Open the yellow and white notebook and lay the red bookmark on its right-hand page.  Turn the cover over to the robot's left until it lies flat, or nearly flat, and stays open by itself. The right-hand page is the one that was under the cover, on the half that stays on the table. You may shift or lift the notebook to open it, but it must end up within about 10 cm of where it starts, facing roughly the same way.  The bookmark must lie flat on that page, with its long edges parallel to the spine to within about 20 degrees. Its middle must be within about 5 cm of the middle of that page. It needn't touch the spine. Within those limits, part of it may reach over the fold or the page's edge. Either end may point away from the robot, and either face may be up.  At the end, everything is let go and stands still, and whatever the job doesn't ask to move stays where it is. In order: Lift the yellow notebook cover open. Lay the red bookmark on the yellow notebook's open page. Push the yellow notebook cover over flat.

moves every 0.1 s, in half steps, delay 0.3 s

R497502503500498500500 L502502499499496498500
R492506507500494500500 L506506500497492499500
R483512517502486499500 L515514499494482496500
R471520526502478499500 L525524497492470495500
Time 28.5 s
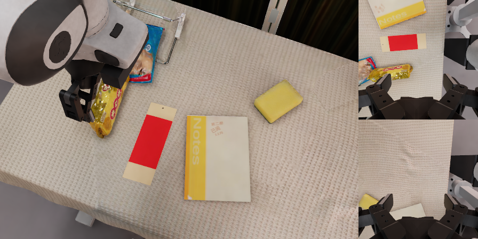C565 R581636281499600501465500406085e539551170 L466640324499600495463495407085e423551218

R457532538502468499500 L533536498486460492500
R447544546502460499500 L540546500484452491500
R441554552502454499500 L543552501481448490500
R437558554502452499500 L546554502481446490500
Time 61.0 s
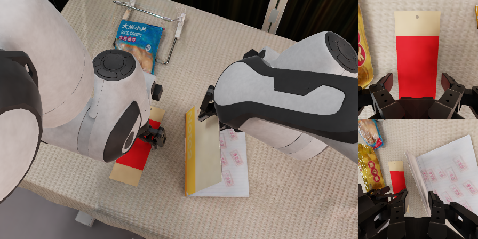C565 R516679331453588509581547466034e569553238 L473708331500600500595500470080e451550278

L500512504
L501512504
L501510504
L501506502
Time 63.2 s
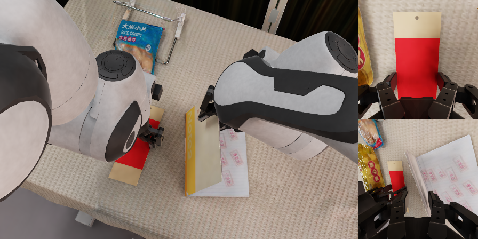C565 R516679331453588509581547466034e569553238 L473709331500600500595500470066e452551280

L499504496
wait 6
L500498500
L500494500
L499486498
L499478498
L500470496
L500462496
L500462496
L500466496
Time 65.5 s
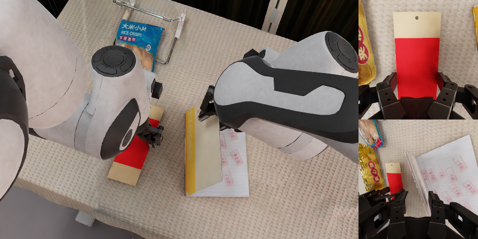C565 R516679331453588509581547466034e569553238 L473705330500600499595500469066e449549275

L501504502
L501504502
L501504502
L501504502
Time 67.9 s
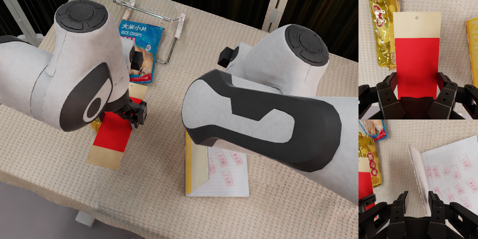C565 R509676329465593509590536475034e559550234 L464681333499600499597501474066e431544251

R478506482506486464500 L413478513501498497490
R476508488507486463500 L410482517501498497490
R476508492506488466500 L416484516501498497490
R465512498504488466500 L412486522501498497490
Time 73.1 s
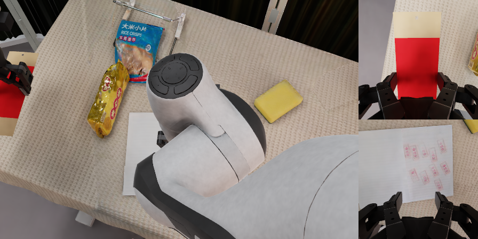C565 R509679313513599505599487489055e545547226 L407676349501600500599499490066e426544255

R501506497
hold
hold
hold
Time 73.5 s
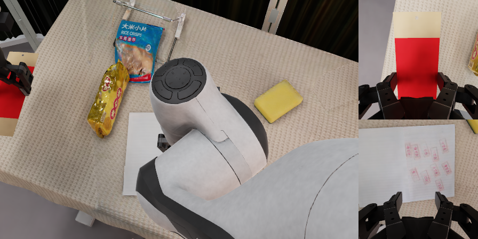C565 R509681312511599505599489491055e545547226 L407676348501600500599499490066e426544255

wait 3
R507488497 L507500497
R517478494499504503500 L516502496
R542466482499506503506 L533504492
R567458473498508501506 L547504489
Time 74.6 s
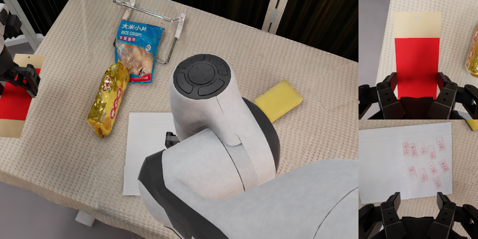C565 R513677311507600505599494489061e542546219 L411677348500600499600499490066e427544255

R565476458496506500500 L565496484
R561480458496504500511 L568496481504500499490
R562482455494506502511 L571498480
R573482449493506505508 L585498476504498499490
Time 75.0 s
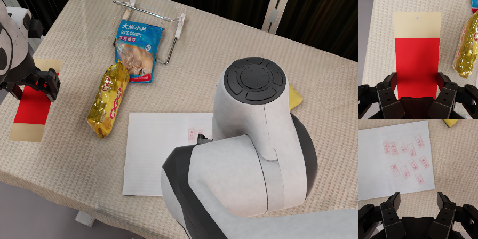C565 R527673306506600505599495484062e538545207 L422679346500600498600500491066e428544255

R555486458494504502500 L568496481
R557486457495504504500 L572496481
R558488455493506505500 L577496482502498499490
R568488449494506507500 L588498480
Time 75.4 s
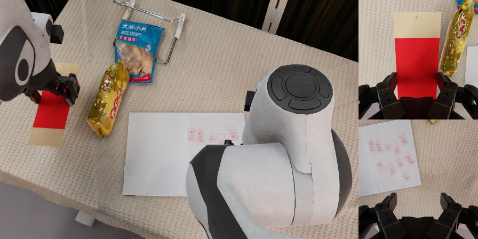C565 R538671302505600504598496481073e536545200 L432680343500600499600500492066e429544253

R550490458493504505500 L570498482
R553490459493504505500 L574498481501498497490
R557492457493506505500 L576500480
R566492454492506507500 L588500478
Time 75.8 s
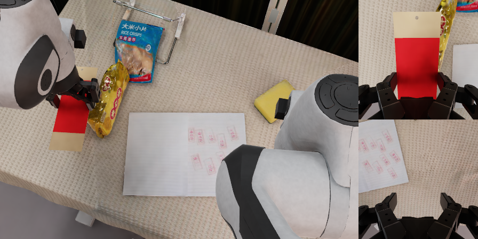C565 R548670297504600504597497477073e536545195 L443681341499600499600501493066e430544252

R567492456492506507512 L596504477501498497490
R562494460493504505512 L600506477
R552494463493502505510 L599508478501496497490
R537496469494500502500 L597512480
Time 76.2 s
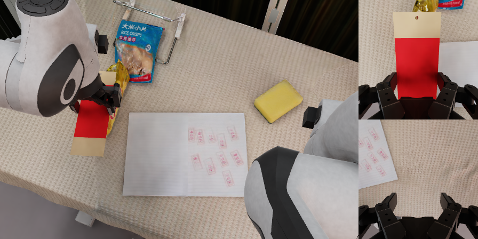C565 R558669292502600503597499474074e536546191 L454682339500600500600500494066e432543253

R527496475494500502500 L595516481
R521496477494500500500 L595518481498498501490
R513496482494498500500 L597518485
R509496484494498500500 L600518488498496501490
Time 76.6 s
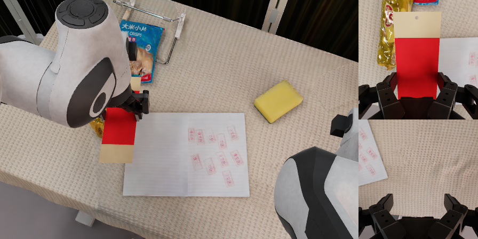C565 R566669289500600503596500472085e536546190 L469682335501600501600499495066e435543253

R506498487492498501500 L602520492
R506498487492498501500 L602524492
R504498488492498501500 L602528492
R504498488494498500500 L602530492497496499490
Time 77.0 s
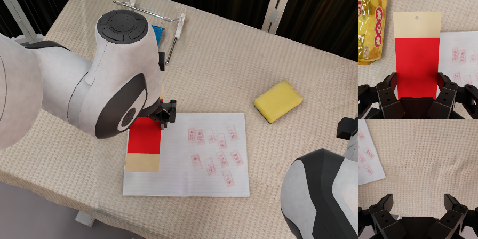C565 R567669288500600503596501472085e536546189 L482685331500600501600500496066e439544256

R504496492 L602534492
R501496497 L600538492
R498496501 L598542493
R495496504 L594550494498498501490
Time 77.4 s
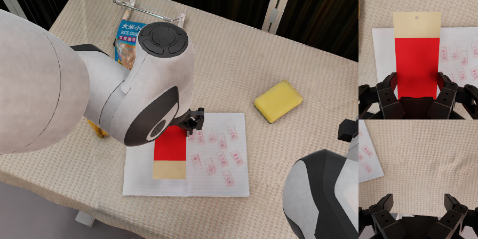C565 R568669287500600501596500472085e536546189 L496688328500600501600500498066e445545262

R493496505 L592558495
R495498504 L575552500
R496500501 L562556505
L552556508
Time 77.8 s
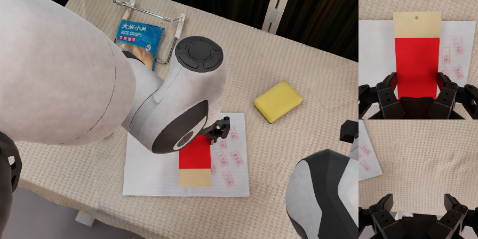C565 R568668286500600500596500472085e536546188 L509693325501600500600499500066e452547268

L540548510
L532540511
L520532514
L513526517
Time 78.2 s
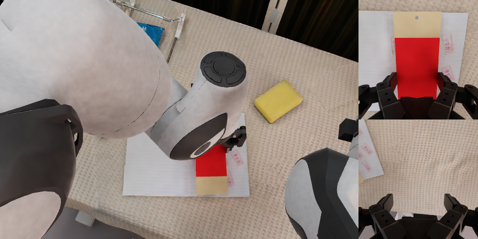C565 R568668286500600500596500473085e537546188 L517701323501600499600499500066e460551275

L509520518
L506518517
L506514517
L506512517
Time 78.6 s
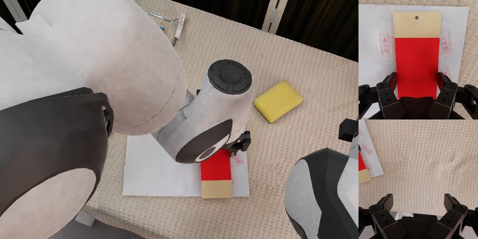C565 R568668286500600500596500473085e537546188 L520706322501600498600499500066e463554279

L506508517503502503519
L506506517503502503519
L506504517503502503519
L506502515503502503511
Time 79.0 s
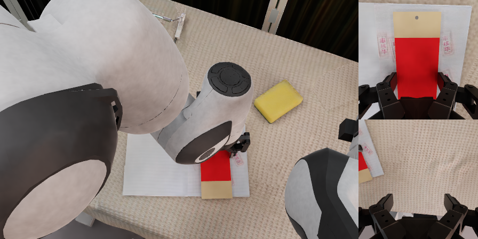C565 R568668286500600500596500473085e537546188 L520708322501600498600499501066e465555280

L504502516
L504502516
L503502514
L503502507
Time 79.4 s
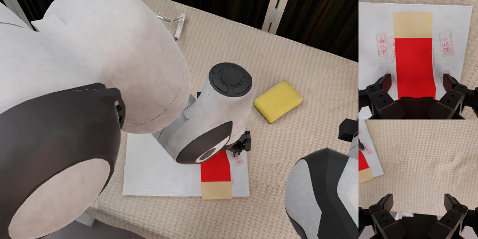C565 R568668286500600500596500473085e537546188 L520708322501600499600499501085e465555281

hold
hold
hold
hold
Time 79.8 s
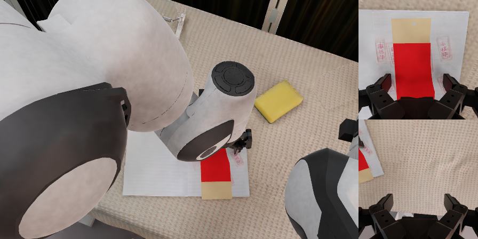C565 R568668286500600500596500472085e537546188 L521708324501600500600499500085e466556281

L495488498
L492478496
L485450493
L479428491
L479422491
Re491500505 L475420486
Re491500505 L473430480
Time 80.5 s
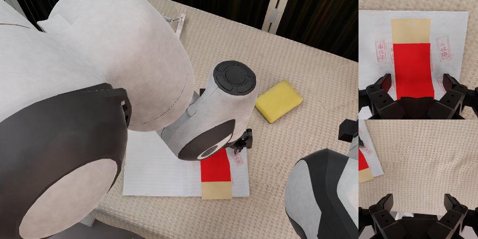C565 R568668286500600500596500472085e537546188 L521707325500600500600500500085e465555280

L472440476
L474448476
L476456477
L477462479
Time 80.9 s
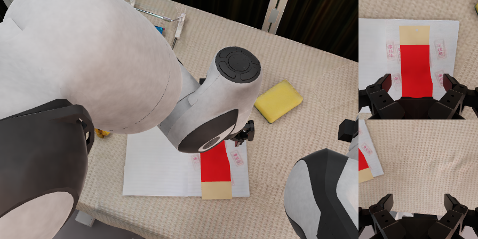C565 R568668286500600500596500473085e537546188 L520698325499600501600501501085e460551274

L480466480
L480468482
L480468482
R501498502 L480470482
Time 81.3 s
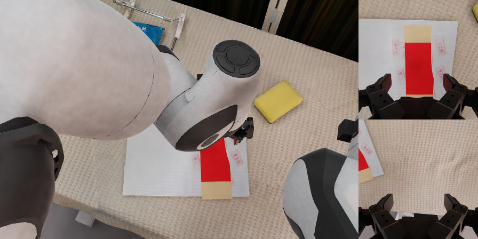C565 R568669286500600500596500472085e536546189 L518693325499600501600501501085e457549270

R499498503 L482476481
R499498503 L483482483
L485486482
R501496502 L485488482
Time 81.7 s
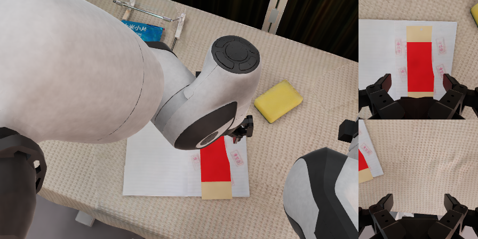C565 R568669286500600500596500472085e536546189 L518690324499600501600501501085e455548268

R501496502 L485490484
L486490486
L490492491
L494494496
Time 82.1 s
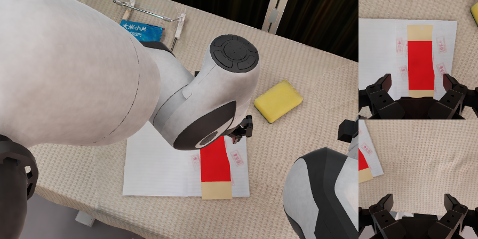C565 R568669286500600500596500472085e536546189 L517689323499600501600501501085e454547267

hold
hold
L503502501
L503504501
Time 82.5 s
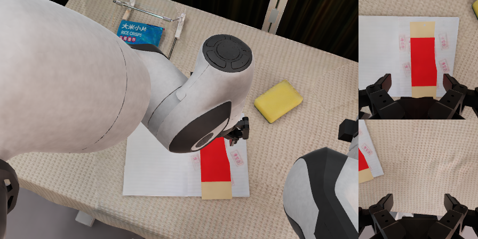C565 R568668286500600500596500472085e535546188 L515688322500600500600500500085e452547265

L503504501
L503504501
L503504501
L503504501
L503504501
L503504501
L503504501
L503504501
L503502503
L503502503
L505500502
L505500502
L505500502
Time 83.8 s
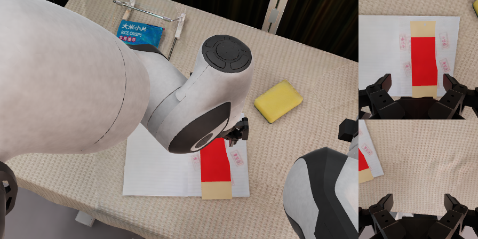C565 R568668286500600500596500472085e535546188 L515688322500600500600500500085e452546265

L503500503
hold
hold
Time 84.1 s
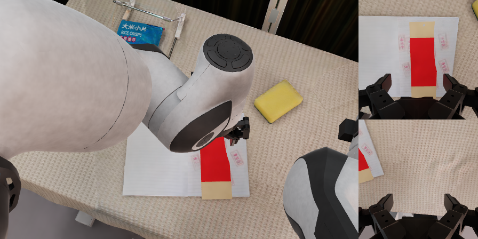C565 R568668286500600500596500472085e535546188 L516688322500600500600500500085e452547266

done
